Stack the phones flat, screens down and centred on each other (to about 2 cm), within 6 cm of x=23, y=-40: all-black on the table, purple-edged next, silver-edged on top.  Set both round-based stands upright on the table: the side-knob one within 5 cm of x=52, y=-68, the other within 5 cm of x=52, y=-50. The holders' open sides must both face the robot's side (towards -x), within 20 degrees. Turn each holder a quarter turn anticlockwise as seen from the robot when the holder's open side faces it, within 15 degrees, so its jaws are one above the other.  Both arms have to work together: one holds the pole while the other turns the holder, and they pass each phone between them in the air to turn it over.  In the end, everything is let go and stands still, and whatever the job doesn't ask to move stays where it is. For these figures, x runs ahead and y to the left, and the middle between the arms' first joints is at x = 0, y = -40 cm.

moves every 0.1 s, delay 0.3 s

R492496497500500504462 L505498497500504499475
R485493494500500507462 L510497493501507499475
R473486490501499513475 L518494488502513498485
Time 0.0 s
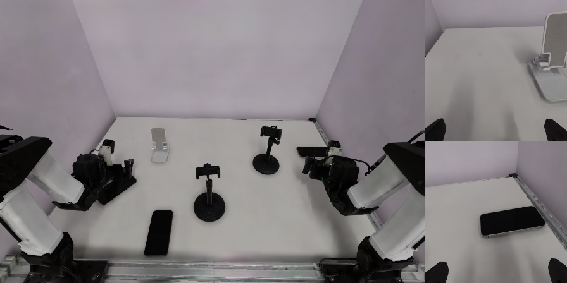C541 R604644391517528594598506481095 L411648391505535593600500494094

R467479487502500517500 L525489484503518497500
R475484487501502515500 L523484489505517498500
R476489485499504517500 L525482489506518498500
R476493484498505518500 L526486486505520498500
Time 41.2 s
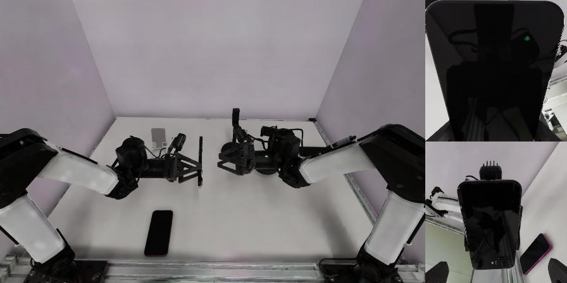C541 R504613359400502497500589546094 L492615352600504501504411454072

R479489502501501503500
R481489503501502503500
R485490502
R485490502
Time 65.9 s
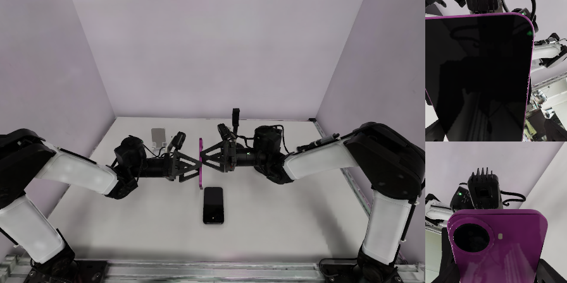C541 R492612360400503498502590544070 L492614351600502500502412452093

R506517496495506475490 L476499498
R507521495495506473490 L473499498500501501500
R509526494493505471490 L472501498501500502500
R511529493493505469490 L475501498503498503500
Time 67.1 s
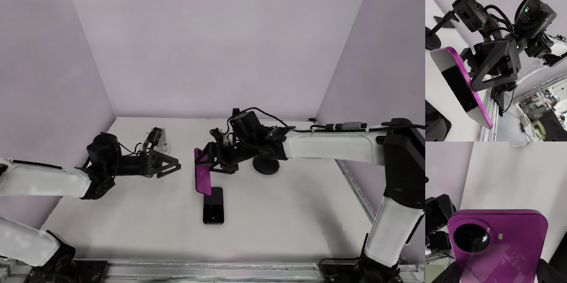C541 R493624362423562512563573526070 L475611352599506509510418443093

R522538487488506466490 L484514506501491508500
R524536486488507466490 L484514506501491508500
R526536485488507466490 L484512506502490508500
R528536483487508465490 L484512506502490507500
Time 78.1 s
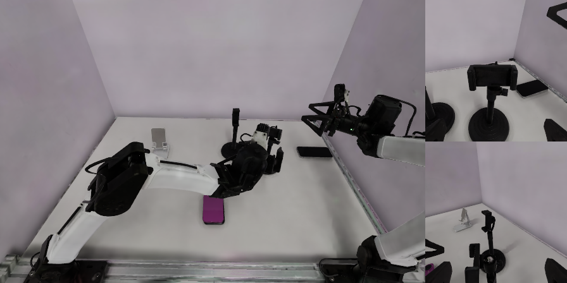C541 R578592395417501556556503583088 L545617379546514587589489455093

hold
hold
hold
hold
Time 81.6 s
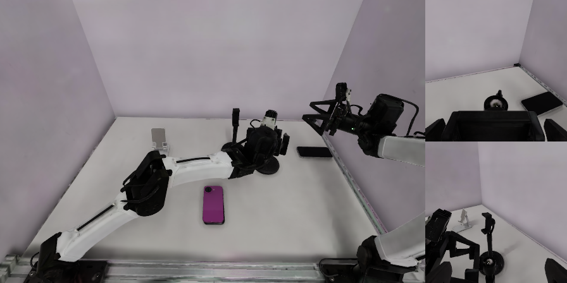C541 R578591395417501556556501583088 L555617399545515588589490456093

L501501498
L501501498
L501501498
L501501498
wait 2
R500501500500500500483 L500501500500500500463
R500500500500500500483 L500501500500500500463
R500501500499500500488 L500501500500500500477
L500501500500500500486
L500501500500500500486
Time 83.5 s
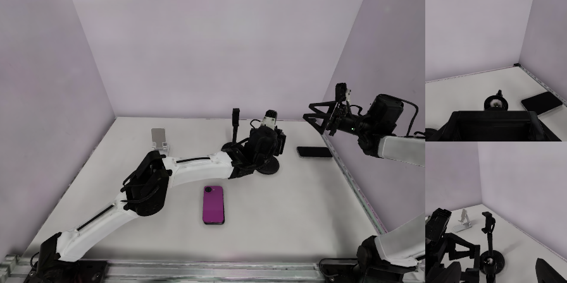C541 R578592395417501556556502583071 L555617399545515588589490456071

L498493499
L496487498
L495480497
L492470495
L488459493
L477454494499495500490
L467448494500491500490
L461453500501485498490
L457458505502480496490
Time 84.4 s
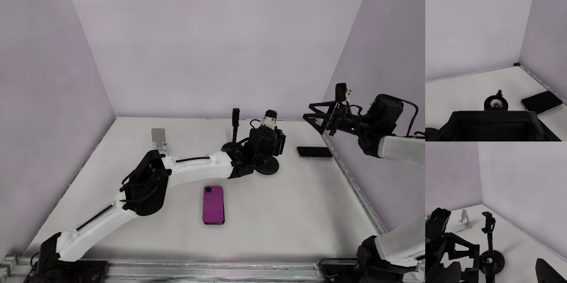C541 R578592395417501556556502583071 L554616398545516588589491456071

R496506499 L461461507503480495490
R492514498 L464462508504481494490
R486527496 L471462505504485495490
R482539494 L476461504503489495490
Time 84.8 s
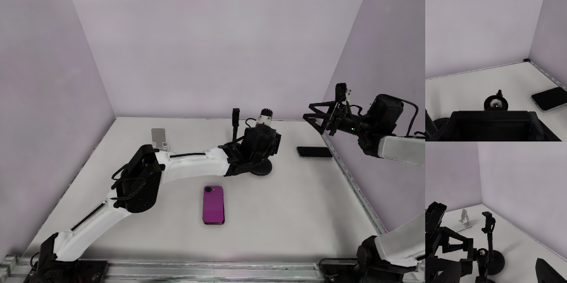C541 R578592395417501556556502583071 L547616398536519591593494465071

R483533495 L479461504503491495490
R483534497 L481461503503493495490
R484535498503500500500 L482460503503493495490
R482537497 L482461503503493495490
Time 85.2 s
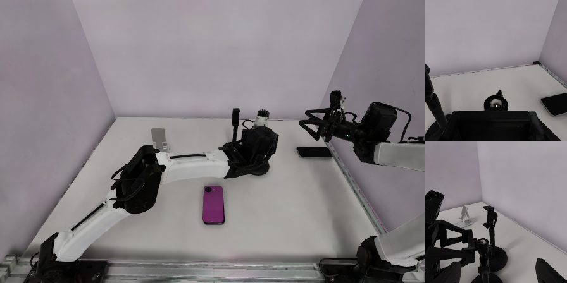C541 R574600393417502556556504583071 L545616398530518594595494471071

R482536497 L483461503503494495490
R486527497503500500500 L487462502503496494490
R489520497504500500500 L492463502504498493490
R490517497504500500500 L495465503504498491490
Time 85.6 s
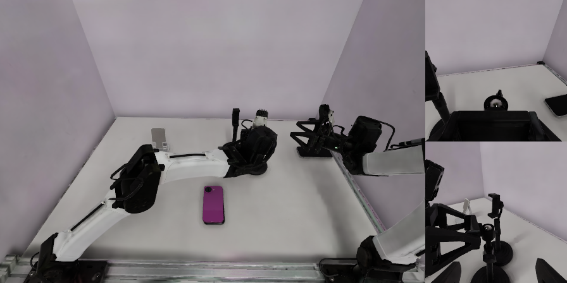C541 R569611392417503556556505583071 L543616398526520595597496475071

R491516498 L497469503505499491490
R491516498 L501475502504500492490
R492514497 L504482500503501493490
R493514497 L507490498502502495490
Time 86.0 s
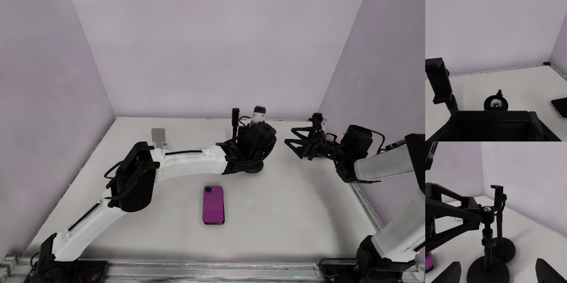C541 R567616391418502556557502582071 L540611398523519595597496478071

R493514496 L507494497501502497490
R493515497 L506495497501502497490
R493513497 L506497497
R494510497 L506499497
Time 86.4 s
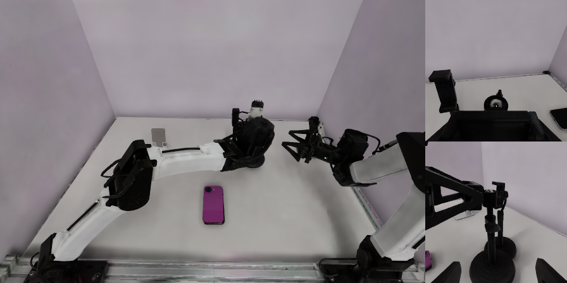C541 R566618391418501557557501582071 L539608399523516596597493478071

R496508497 L505500498
R496508497 L504502499
R496508497 L503505500
R496509497 L502507500
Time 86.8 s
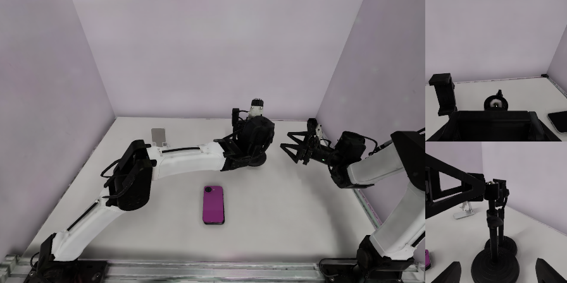C541 R565619391418501557557501582071 L539606399523514596597490478071

R497508497 L502508500
R498504498 L501508500
L501507500
L501508500
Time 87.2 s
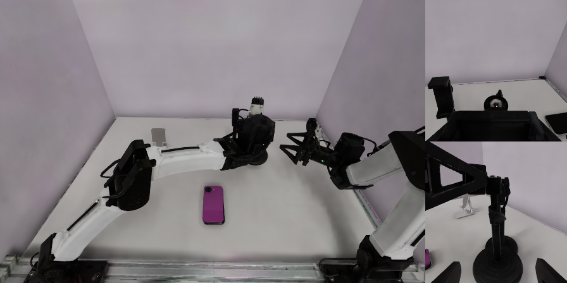C541 R564621390417501556556501583071 L540605399524514596597489477071

L501507500
L500507500
L500507500
L500507500
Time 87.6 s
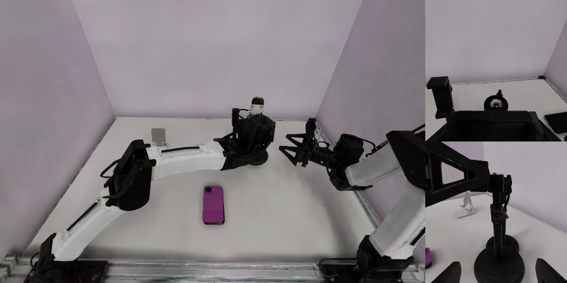C541 R564621390417501556556501583071 L540605399524514596597489477071

L500507500
L500507501
L500507501
L500507500
L500507500
L500506500
L500506500
L500506500
L500506500
L500506501
L500505500
L500505500
L500504500
L500503501
hold
R495506504
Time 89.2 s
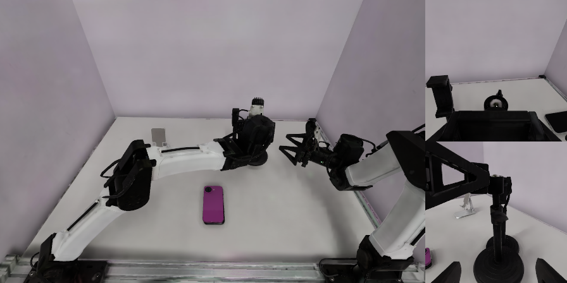C541 R564621390417501556556501583071 L540606399524514596597490477071

R490511508500498500500
R481520515500496500500
R476522522502495500500 L500498500
R482510521506497500500 L500497500
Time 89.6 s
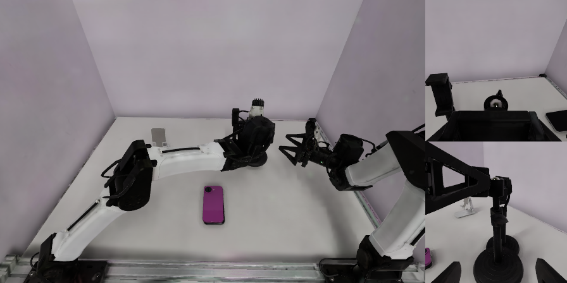C541 R563623390417502556556502583071 L540607399524515596597491477071

R481507521508497500500 L500497500
R481506522509497501500 L500497500
R483504520509498501500 L500497500
R481506519507499500500 L500497500
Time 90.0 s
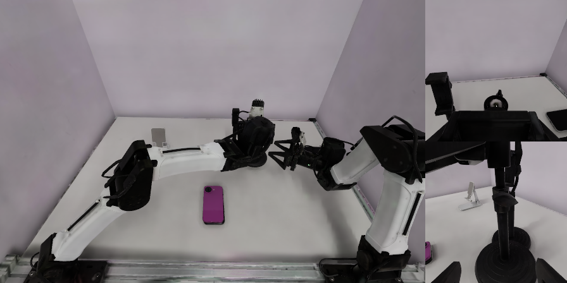C541 R556633394414505551551506586071 L540607399524515596597491477071

R483501517507501500500 L500497500
R485496517508502501500 L500497500
R486497516507503501500 L500497500
R489498515506505500500 L500497500
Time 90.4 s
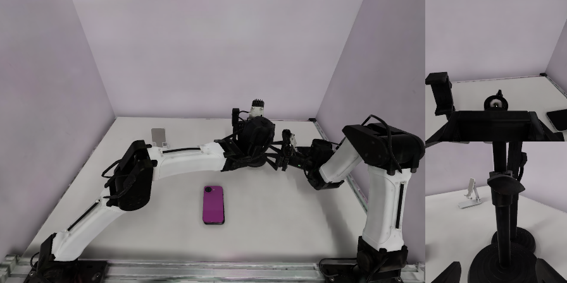C541 R550638398413504548549505587071 L540607399524515596597491477071

R490495515506505500500 L500497500
R494492513506504501500 L500497500
R495493512506504500500 L500497500
R496495512505504500500 L500497500
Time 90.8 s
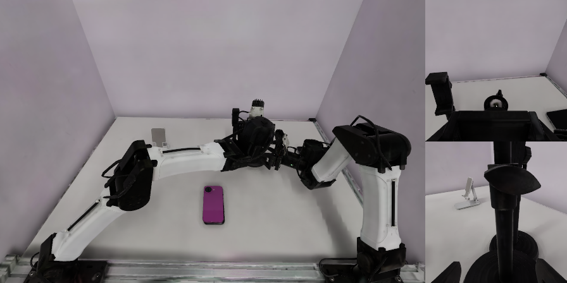C541 R545640401414504550551504586071 L540607399524515596597491477071

R494495512505504500500 L500497500
R494495510505503500500 L500498500
R495496510505503500500
R496496510505503500500
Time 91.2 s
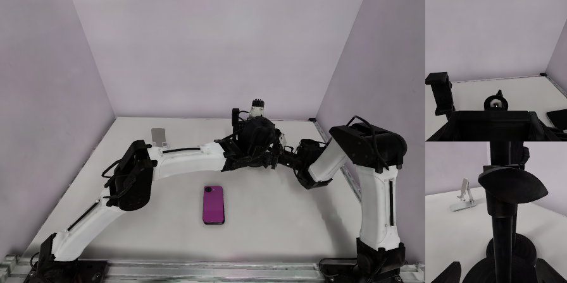C541 R543640403415504553553503585071 L540607399524515596597491477071

R496495510505503501500
R496494509505503501500
R497493508505502501500
R499491507506502501500
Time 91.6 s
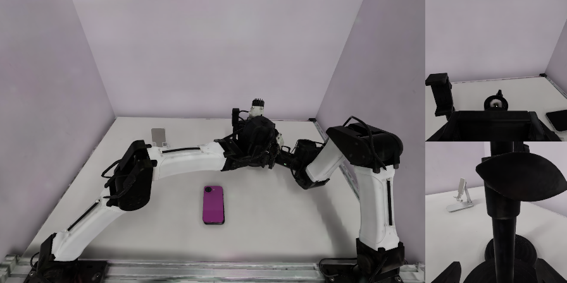C541 R541641404417504555555503583071 L540606399524515596597491477071

R500491507506501501500
R500491507506501501500
R499491506505500501500
R500492505505500501500
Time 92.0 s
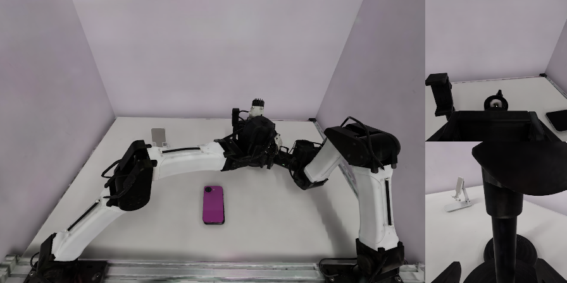C541 R541641404417504556556503583071 L540606399524515596597491477071

R500494503504500500500
R500497501
hold
hold
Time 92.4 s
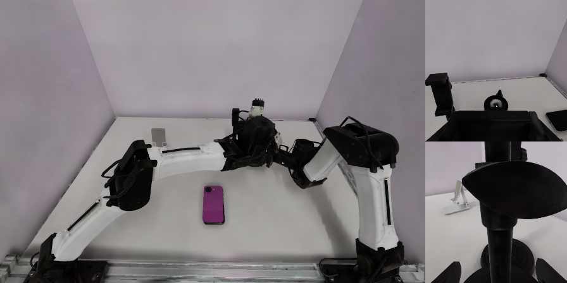C541 R541639405417501556556501583071 L540606399524515596597491477071

hold
hold
R501500500499500500460
R501500500499500500460
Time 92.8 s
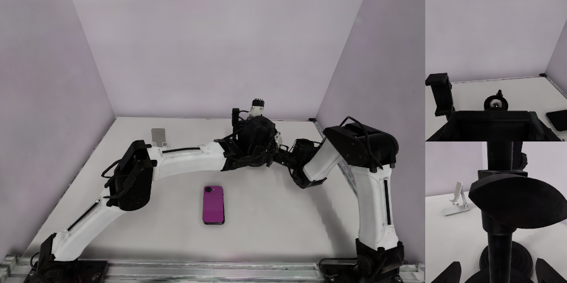C541 R541639406417501556556499583071 L540606399524515596597491477071

R501500500499500500460
R500500500499500500475
R500500500499500500482
R500500499499500500492
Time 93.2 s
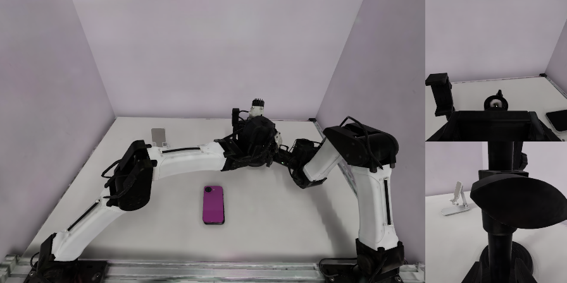C541 R541639406417501556556499583025 L540606399524515596597491477071

R500500499499500500492
R500500499499500500492
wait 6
L500500500498499493490
L500499500496498485490
L500500500491496470490
L500499500488495456490
L500498500485493443490
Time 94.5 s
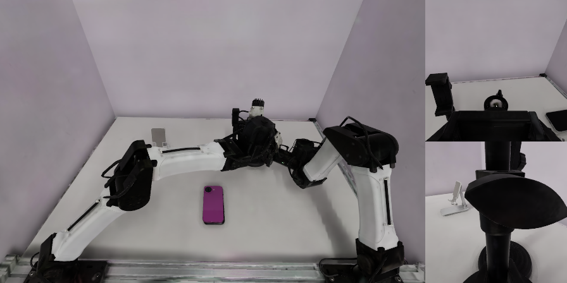C541 R541639406418501557557499582016 L540607399524515596597489478071

L500498500483492435490
L500497500481492430490
L500497501481491427490
L500497500481492429490
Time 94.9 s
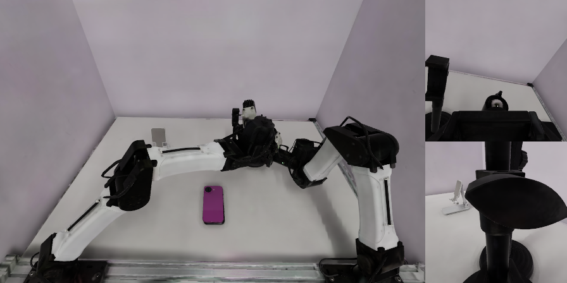C541 R541639406417502556556500583016 L540607399524516596585449487071

L501497500482492432490
L500497500485493442490
L500497500487494451490
L500497500491496466490
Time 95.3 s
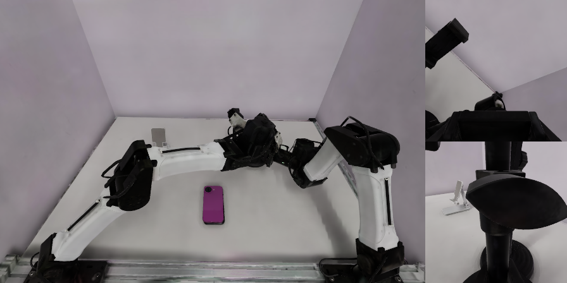C541 R541639405417502556556500583016 L540606399526516595540409504071

L500497500495497478490
L500497500497498487490
L500497500498499491490
L499497500499499494490
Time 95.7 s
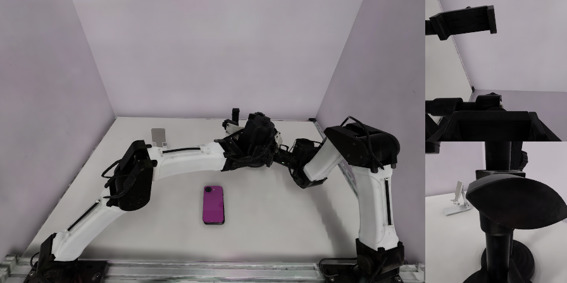C541 R541639405417502556556501583016 L540606399526516595506401515071

L499497500499499495490
L500497500500500496490
L500497500
L500497500
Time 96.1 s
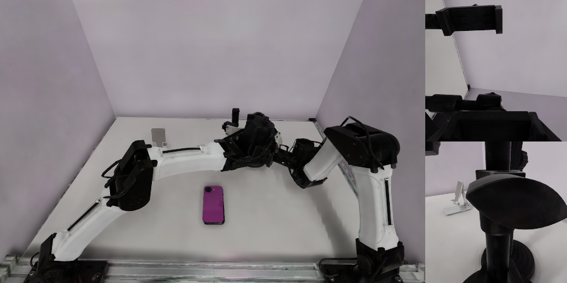C541 R541639405417502556556501583016 L540606399526516595501401516071

L500497500
L500497500
L500497500
L500498500
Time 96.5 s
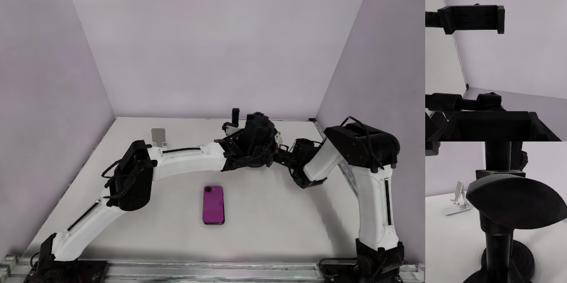C541 R541639405417502556556501583016 L540606399526515595499401516071

hold
hold
R500502500
R500502500
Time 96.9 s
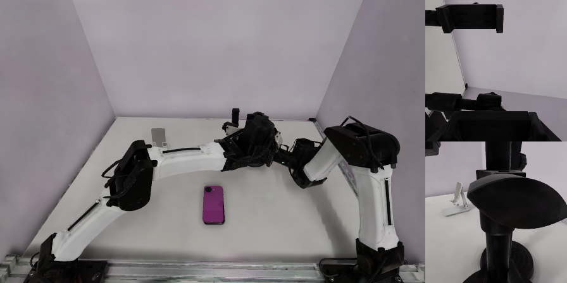C541 R541638405417501557557500583016 L540606399527515595498401516071

R500502500 L499499499500500501523
R500502500 L499499500500500501523
R499502500 L500500499500500502519
R497500498499497502490 L500507499498501505500
R497500497498497502490 L501507498498501505500
